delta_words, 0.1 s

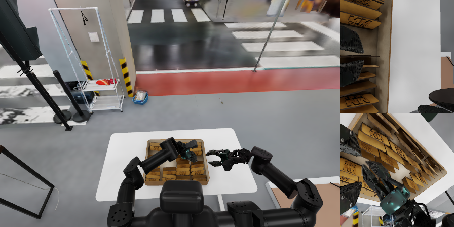R 252 1021 539, -68 67 29, -39 -67 64, 49. L 189 1132 595, 64 77 4, 6 0 -100, 14. Camera 1249, -1 72 69, 100 1 0

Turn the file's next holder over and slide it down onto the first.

R left 2 up 2 near 1 tipaway 3 ccw 2 tipleft 2 open 1 L down 6 away 1 tipaway 0 close 1
